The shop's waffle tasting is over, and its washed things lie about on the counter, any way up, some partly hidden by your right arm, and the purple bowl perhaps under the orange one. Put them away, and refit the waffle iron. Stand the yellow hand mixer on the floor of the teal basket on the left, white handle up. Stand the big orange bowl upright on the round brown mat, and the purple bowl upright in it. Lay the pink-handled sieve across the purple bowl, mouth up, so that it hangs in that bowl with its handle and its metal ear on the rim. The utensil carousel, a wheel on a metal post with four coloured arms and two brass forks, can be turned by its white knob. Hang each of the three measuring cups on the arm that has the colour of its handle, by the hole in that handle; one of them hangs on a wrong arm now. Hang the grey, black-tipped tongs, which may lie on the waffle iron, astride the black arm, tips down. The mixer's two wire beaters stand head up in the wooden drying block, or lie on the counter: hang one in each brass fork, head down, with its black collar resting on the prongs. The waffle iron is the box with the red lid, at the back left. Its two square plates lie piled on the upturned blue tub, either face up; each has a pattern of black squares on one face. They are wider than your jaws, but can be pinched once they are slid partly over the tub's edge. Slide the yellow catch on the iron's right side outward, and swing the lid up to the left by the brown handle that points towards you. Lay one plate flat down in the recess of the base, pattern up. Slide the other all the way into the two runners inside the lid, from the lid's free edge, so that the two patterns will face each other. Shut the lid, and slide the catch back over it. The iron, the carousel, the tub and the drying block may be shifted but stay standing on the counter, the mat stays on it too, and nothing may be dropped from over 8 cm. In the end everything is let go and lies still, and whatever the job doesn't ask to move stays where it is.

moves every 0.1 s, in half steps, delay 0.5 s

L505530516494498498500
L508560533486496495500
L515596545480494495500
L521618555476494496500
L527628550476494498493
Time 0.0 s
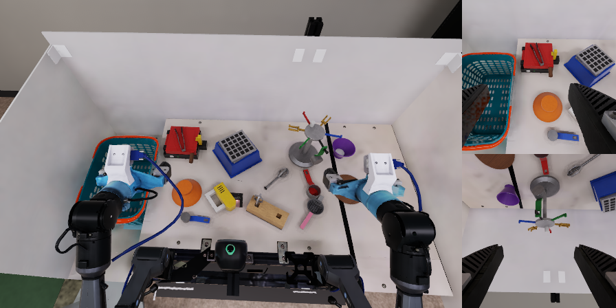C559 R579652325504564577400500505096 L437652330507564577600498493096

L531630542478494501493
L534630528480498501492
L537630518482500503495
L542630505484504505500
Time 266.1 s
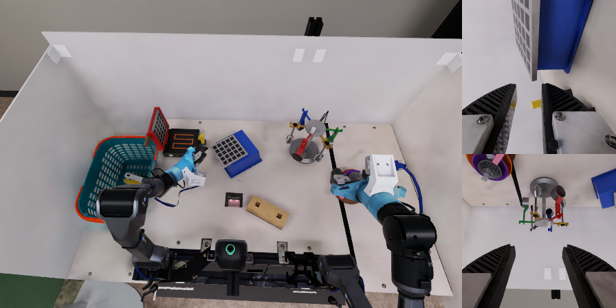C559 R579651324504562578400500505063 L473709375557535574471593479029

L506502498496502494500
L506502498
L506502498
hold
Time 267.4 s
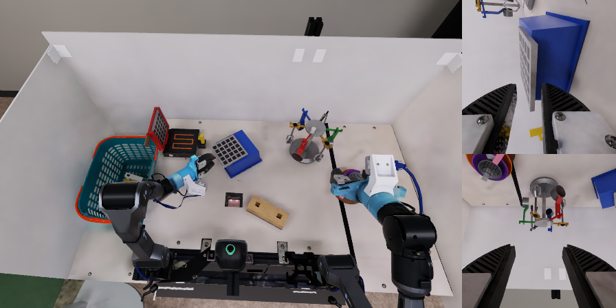C559 R579651324504562578400500505063 L480711367570530565477595481029

L509508519
L503504510
L500502506502498504471
L498502506502500502471
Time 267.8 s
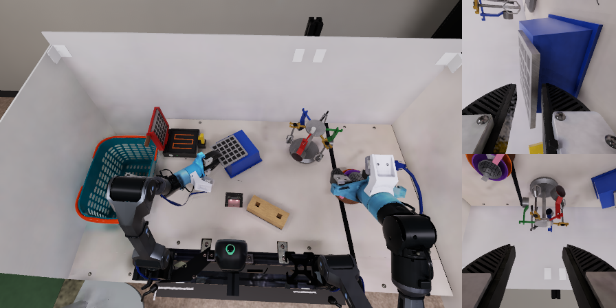C559 R579651324504562578400500505063 L486712372572529564478596481029

L498500506502500502486
L494514502496496504488
L492524498492496505490
L492524498492496505490
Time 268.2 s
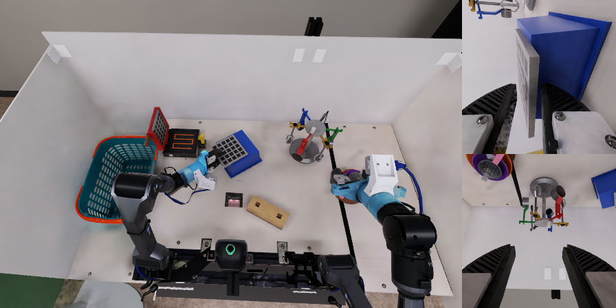C559 R579651324504562578400500505063 L488713374571529564478596481022

L492522498492496505490
L490508497494496504490
L486494497494496504490
L486482493494498504490
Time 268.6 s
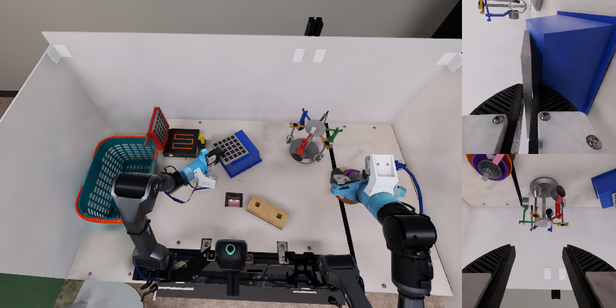C559 R579651324504562578400500505063 L489710375572525564479597486010

L489472491
L489466491
L491462489
L493458490500502498492
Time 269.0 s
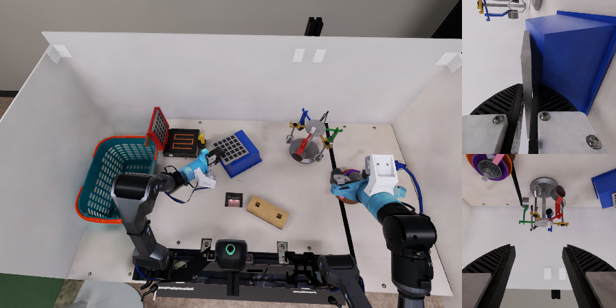C559 R579651324504562578400500505063 L489710375572526565478596486010

L497450490502502496492
L502454492504504496492
L508458495508506495493
L510460497510506493493
